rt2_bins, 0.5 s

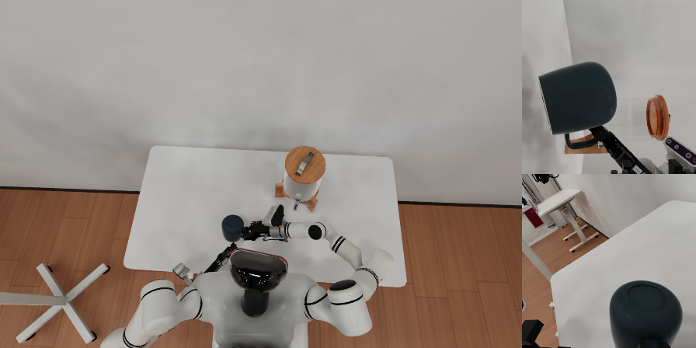R 278 48 125, 13 81 -57, 81 -42 -41, 15. L 197 93 183, 74 -67 0, 0 0 100, 44. Camera -20 -36 1354, 41 2 -91, 0 -100 -2

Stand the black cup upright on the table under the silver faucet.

0 122 118 139 171 173 99 255 128 128 128 128 128 128 67
